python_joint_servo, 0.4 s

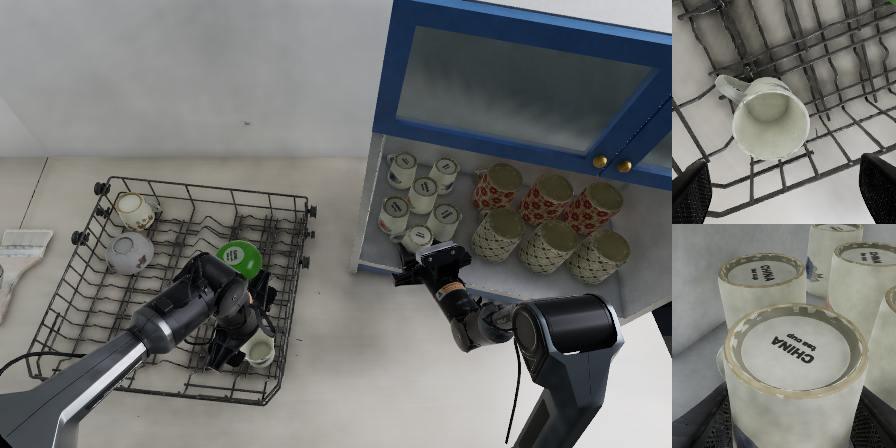R joints 6 115 -30 -10 -60 2, 424 -228 95, 92 24 -31, 26 -97 0, 59. L joints -38 95 -68 -3 64 -100, 240 96 158, 5 -8 -100, 88 -46 8, 82. Camera 11 -2 871, 52 -7 -85, -6 -100 4
right.servo_j([0.103, 2.009, -0.527, -0.175, -1.054, 0.027])
right.gripper.move(0.059)
left.servo_j([-0.661, 1.652, -1.189, -0.060, 1.122, -1.742])
left.gripper.move(0.082)

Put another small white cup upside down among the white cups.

right.servo_j([0.105, 2.027, -0.524, -0.169, -1.093, 0.010])
right.gripper.move(0.041)
left.servo_j([-0.658, 1.682, -1.169, -0.069, 1.122, -1.750])
